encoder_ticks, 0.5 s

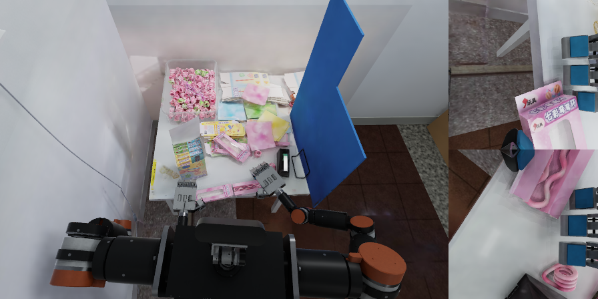R joints 142 -68 -17 79 -63 -45 -62, 451 -165 30, 10 -14 -98, -99 -5 -10, 47, tips -99 -57 141, -113 -132 143, -76 -133 135, -49 -146 130. L joints -95 -89 -11 76 -96 79 -101, 354 173 25, 5 2 -100, 84 55 5, 55, tips -101 57 140, -114 138 143, -77 138 136, -47 148 130. Camera -85 13 1311, 50 2 -86, 6 -100 2
3667,1274,1858,2949,1326,1537,1346,47,-99,-57,141,-113,-132,143,-76,-133,135,-49,-146,130,967,1033,1918,2912,956,2951,901,55,-101,57,140,-114,138,143,-77,138,136,-47,148,130

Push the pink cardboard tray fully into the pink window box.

3680,1274,1849,2930,1304,1559,1379,46,-100,-58,141,-114,-132,143,-76,-133,135,-48,-146,130,966,1033,1918,2905,957,2950,894,54,-101,57,140,-114,139,143,-77,138,136,-47,148,130
